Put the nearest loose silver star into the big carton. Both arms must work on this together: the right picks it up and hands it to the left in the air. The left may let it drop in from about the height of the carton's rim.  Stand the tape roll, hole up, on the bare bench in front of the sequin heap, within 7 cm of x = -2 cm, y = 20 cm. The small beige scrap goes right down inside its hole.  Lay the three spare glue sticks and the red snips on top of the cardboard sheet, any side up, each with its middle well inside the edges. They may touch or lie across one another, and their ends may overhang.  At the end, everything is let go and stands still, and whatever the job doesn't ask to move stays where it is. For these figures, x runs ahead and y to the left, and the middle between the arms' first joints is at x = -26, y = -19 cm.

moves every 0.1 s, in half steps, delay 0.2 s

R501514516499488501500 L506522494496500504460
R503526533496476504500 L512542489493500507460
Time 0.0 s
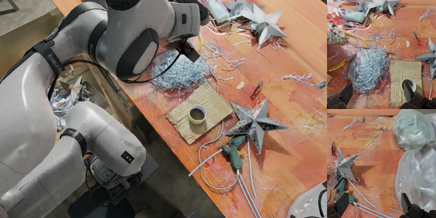C569 R613642247537587533565502424089e494593156 L519640354535588534567502426089e422592238

R506538550496468507500 L519560485490500510460
R507538554494464506500 L520560484490500510462
R506538552494464506500 L519562482491500511472
R506540552494464506500 L520562484491500511482
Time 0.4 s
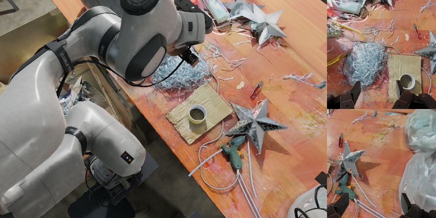C569 R614649256526589536580501440089e505586156 L521651351529592527567501426056e425588242

R507538551494464506500 L520562484490500510492
R507538551493464504500 L522562485488500511500
R507538551493464504500 L522562485490500510500
R506540552493464504500 L520562484490500510500
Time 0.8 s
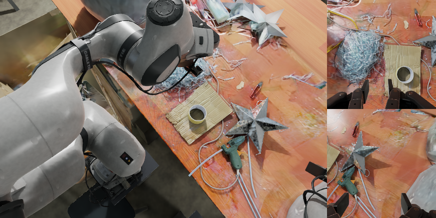C569 R614657266513592536593501464089e521576161 L525665347521596520567501426037e430581248

R509540553491464503500 L520562484490500510500
R507538551493464501500 L519564482488500511500
R507538551493464501500 L522562485490500510500
R507540551493464501500 L522562485490500510500
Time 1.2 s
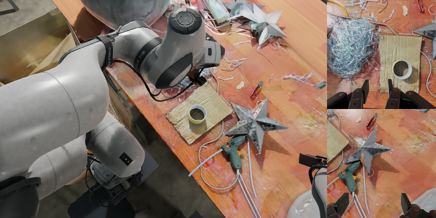C569 R615666276503595532600500491089e536570171 L528678343513598512566501425037e439573257

R509540553492464500500 L520562484491498511500
R509538553492464500500 L520562484490498512500
R507538551493466498500 L520562486488500511500
R507538551493466498500 L519562488488500511500
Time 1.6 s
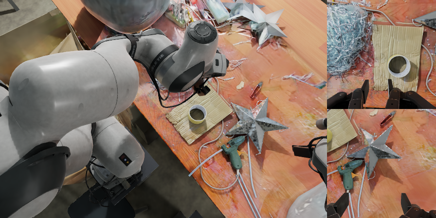C569 R616675287495597526598500518089e546566187 L532692340504600505567501426037e450567269

R507540551493464498500 L516564491490500510500
R509540550493464498500 L514564492491500511500
R509540550492464497500 L509566495491500511500
R507540551493464496500 L509568497490500512500
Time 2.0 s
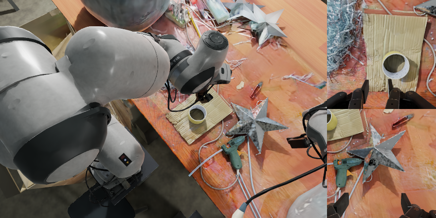C569 R618683297491598518590500544089e551566205 L534705337496600496567500425037e464565282

R506540550493466496500 L504564502490500510500
R506540547493466496500 L503562503490500510500
R505542543493464496500 L503534503496500504500
R505546540496464496500 L503508503
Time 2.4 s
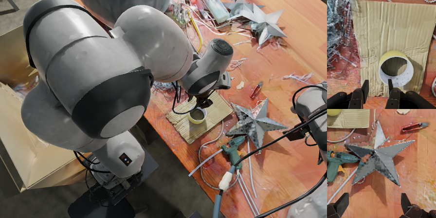C569 R619692307491599510575500566089e552570223 L535719336488599489566499425037e476566294

R505552531496464496500 L500492503
R506552524496464493500 L496496498
R504550518496468493500
R504542513497474494500
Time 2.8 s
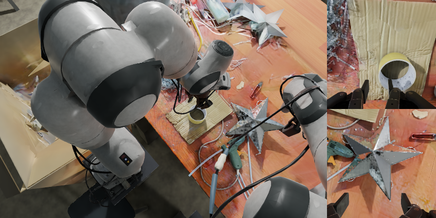C569 R620703313494600504554500584089e553575235 L535720337488599489566499425037e479567297

R504534507499480496500
R504518504500488497500
R500516503500490497500
R500516500500490497500
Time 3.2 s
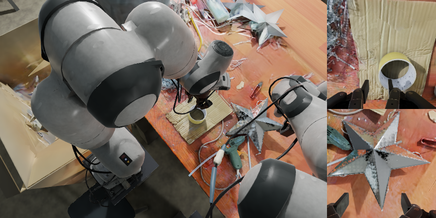C569 R620710315497600502541500591089e554578241 L535720336488599488566499425037e479567297

R500520500500490497500
R501518501499490499500
R501514501499492499500
R504514502500492497500
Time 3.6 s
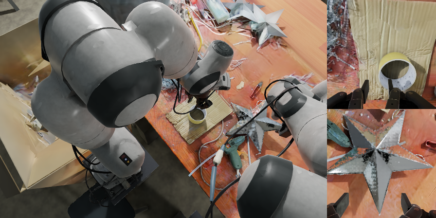C569 R620713315498600501534500594089e554579242 L535720337488599488566499425037e479567297

R501516501500492497500
R500512500
R500504500
hold
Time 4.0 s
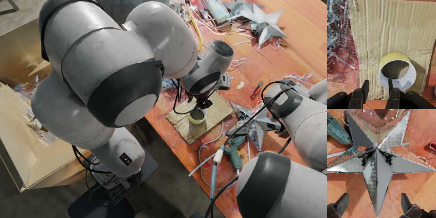C569 R620716316499600501529500596089e555580244 L535720337488599488566499425037e479567297

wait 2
R497514503 L500514500
R496530504 L500528500
R498542504 L501538501
R501538504500498500500 L501534501
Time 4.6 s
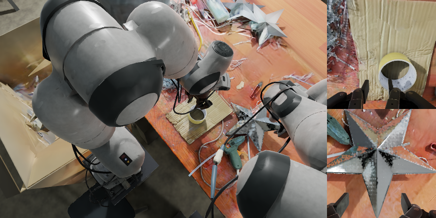C569 R620718316499600500529500596089e555581245 L535723336488599488566499425037e481568299

R501526504 L501524504
R501518504 L500516503
R500518503 L500512503
R500518503 L500512500
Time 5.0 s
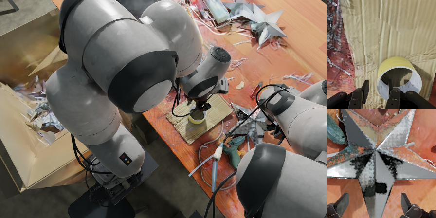C569 R620724316499600500528500596089e556584248 L535729337488599488566499425037e485570303

R500516503 L500514500
R501516501 L499514501
R501512501 L500510503
R501508501 L501506501
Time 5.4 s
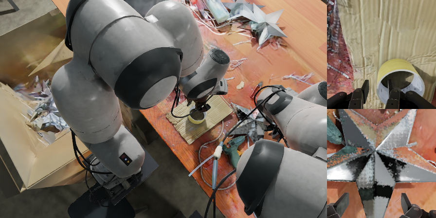C569 R620728316499600500528500596089e557585250 L535731336488599488566499425037e487571305

R500506503 L500504500
R500506503500502500460 L499504499501500501463
R501506501500502500460 L499502499501500501463
R501502501500500500460 L500500500500500500466
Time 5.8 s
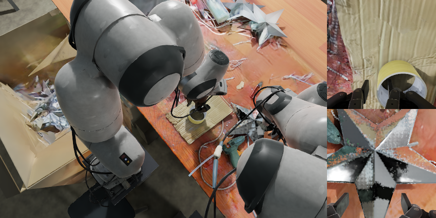C569 R620729316499600500529500596086e557586250 L535732337488599489566500425034e488571306

R500500503500500500460 L499500501500500500476
R500500503500500500460 L499500501500500500487
R500502500500500500460 L500500500500500500494
R500502500500500500460 L500500500500500500494
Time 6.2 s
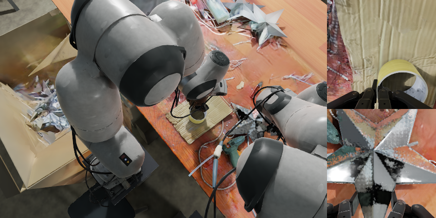C569 R620729316499600500529500596054e557586251 L535733337487599489567500425006e488571306

R500502500500500500460 L500500500500500500494
R500480500500500500460 L497478500
R500458500 L494456503
R494432500500510506490 L474448508
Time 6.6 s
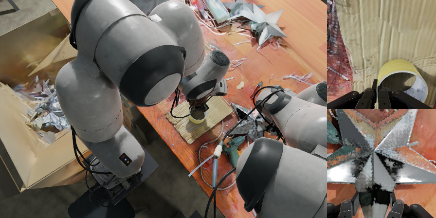C569 R620729316499600500529500596054e557585249 L535732337487599489566500425006e486570305

R489424500503520511490 L457458513
R492444500503516509490 L460478513
R476456506505520511490 L459490517
R457458513505528514490 L451498519
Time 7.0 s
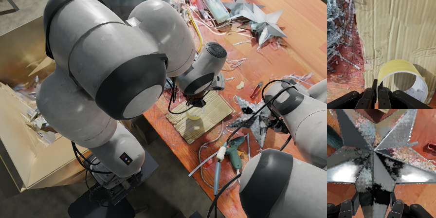C569 R618715317494600502538500592053e556580243 L528723340487599489567500425006e479567299

R469466510504516510490 L460502516
R464474509505516509490 L461500517
R450486511507526510490 L456498517
R433482522511526512490 L434500527
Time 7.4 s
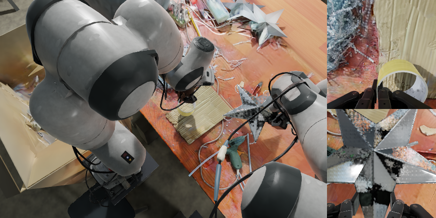C569 R612709319487599507552501585053e554577238 L521723343487599489566500425006e475567298

R433480522510522510490 L433500528
R439490520508522509490 L440502524
R439492520508522509490 L441502525
R434490521508522509490 L438500528
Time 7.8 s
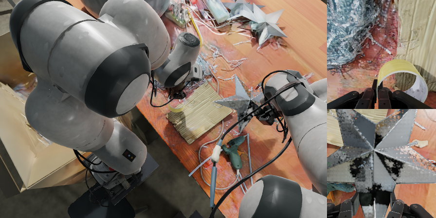C569 R598706324481597516567501574053e552574234 L508724348487599489567500425006e472566298

R439490520510522507490 L438500525
R441490520510520507490 L438502525
R444490517510520507490 L441502522
R467492509507512504490 L464502515
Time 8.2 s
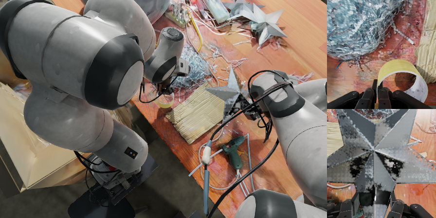C569 R585704329478594526578501562053e549572231 L495724353487599489567500425006e469566299

R490496501 L474512511
L479522509
L471526513
L481516512
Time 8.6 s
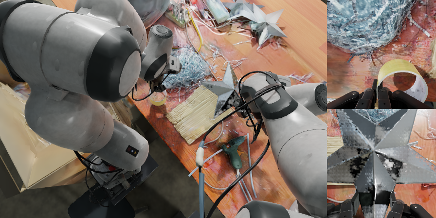C569 R581704330478593529581501558053e548571230 L488727356487599489567500425006e468566301

L494512506
L497516503
L497518503
L497516506
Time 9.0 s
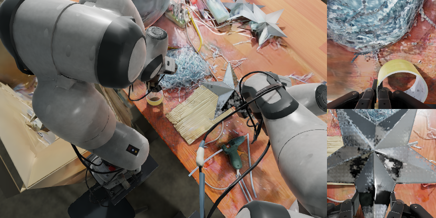C569 R581704330478593530581501558053e548571229 L486730357487599489566500425006e470567306

L498512504
L497512503
L499510501
L499506501
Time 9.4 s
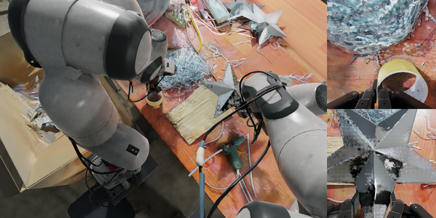C569 R581703330478593530581501558053e548571229 L485733358487599489566500425006e471569309

L499504501500500500527
L499502501500500500527
L499500501500500500525
L499500501500500500515
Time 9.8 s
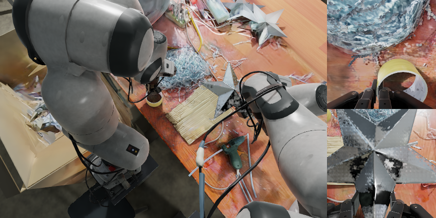C569 R581703330478593530581501558053e548571229 L485734358487599489566500425017e472569311

L499500501500500500505
hold
hold
hold
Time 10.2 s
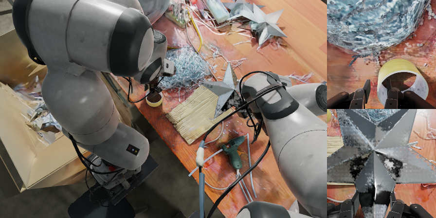C569 R581703330478593530581501558053e548571229 L485734358487599489566500425032e471568308

L500478500
L500456500
L508426500503508494500
L517416498509518489500
L528420495512524483540
L535426497512526481540
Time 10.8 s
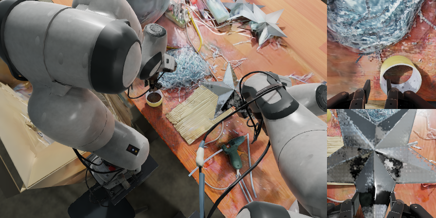C569 R581703330478593530581501558053e548571229 L487721359490599493561501421032e465566296

L548436498509526478540
L554440499508528479540
L562450493508528479535
L567454492506526478525
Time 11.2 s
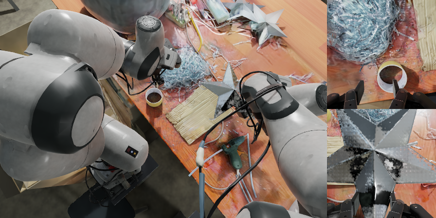C569 R581703330478593530581501558053e548571229 L496707360504600503543501410064e454565279

L567464486505524479516
L568470488505524479506
L541486491502514487500
L540486490500512486500
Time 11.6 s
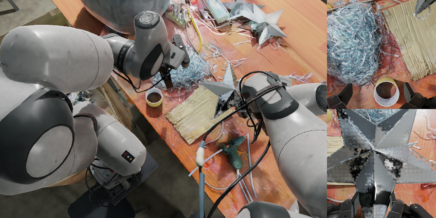C569 R581703330478593530581501558053e548571229 L509698359519598506525501403090e445567273

L553478489503520483500
L546480487500514486500
L540484487499512487500
L551478487500520483500
